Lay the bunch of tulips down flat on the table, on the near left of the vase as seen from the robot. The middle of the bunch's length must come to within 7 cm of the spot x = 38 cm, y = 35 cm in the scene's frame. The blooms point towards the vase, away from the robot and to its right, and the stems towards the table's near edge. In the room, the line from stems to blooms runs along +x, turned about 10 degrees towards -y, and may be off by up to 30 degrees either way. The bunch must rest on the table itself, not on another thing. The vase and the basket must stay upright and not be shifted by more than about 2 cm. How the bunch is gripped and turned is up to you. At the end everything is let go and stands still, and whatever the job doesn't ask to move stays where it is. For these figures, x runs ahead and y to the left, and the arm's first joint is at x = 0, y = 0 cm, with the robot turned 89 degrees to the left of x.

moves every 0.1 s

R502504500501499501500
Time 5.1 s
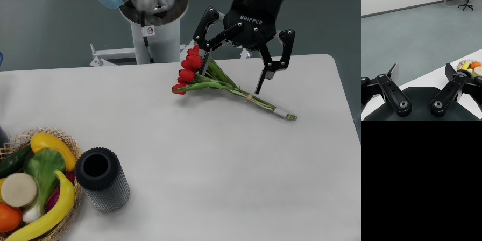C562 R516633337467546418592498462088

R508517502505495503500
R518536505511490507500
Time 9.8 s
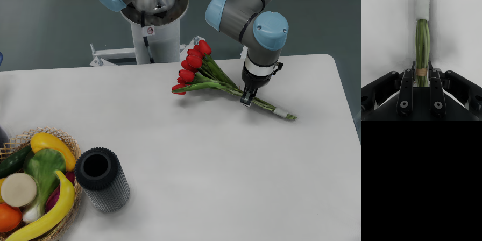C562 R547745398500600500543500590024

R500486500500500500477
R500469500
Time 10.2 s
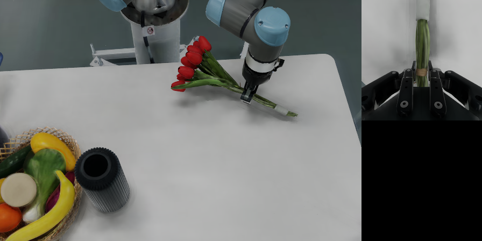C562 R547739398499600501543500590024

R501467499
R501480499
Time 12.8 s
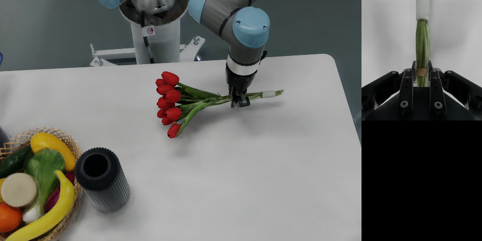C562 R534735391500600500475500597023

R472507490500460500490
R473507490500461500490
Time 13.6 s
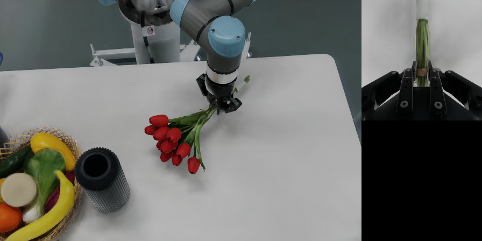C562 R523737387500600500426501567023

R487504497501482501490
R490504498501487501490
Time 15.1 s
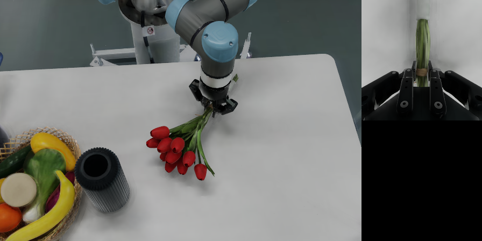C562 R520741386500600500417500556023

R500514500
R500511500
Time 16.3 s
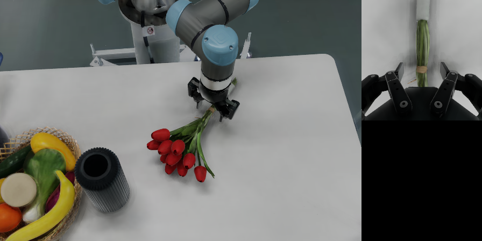C562 R519742386500600501417499556071

R500421499499500500517
R500413500
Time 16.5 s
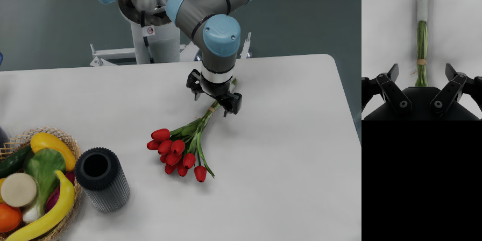C562 R520732386500600501417499556088

R500431500
R500451501
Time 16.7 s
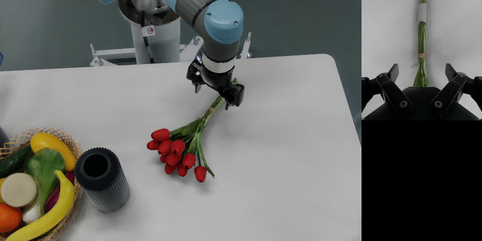C562 R520723386500600501417499556088

R500471501
R500485500
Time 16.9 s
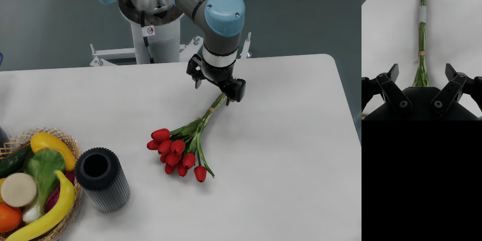C562 R519719386499600501417499556088

R500492500
R500495500
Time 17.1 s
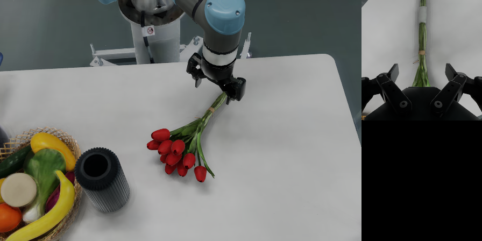C562 R519718386499600500417499556088

R500497500
hold
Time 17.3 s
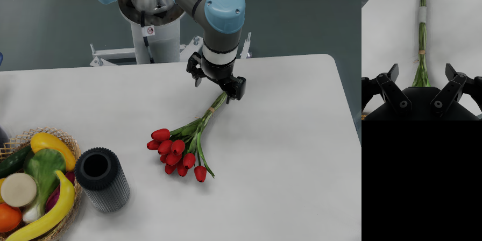C562 R519717386500600500417500556088

hold
hold
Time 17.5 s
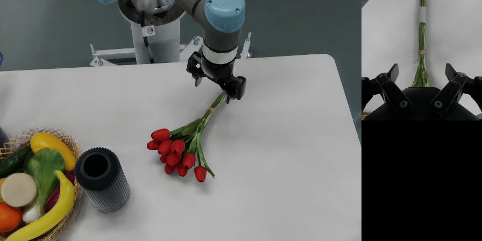C562 R519717386500600500417500556088

hold
hold
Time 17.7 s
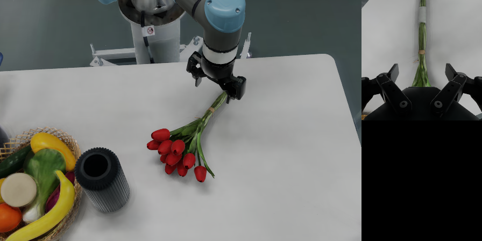C562 R520717386500600500417500556088

hold
hold
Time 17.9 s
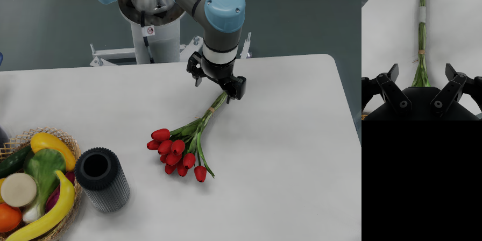C562 R520717386500600500417500556088

hold
hold
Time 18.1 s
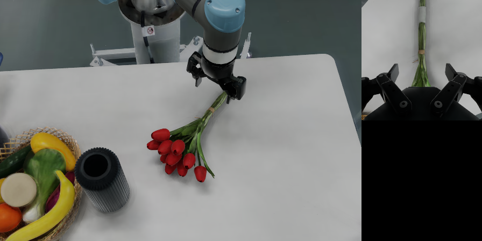C562 R520717386500600500417500556088

hold
hold
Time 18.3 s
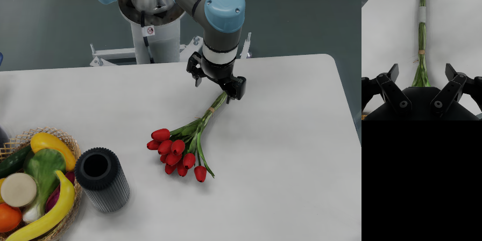C562 R520717386500600500417500556088

hold
hold
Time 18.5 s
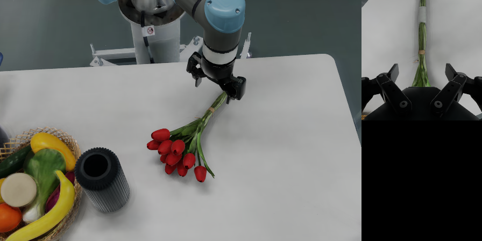C562 R520717386500600500417500556088

done
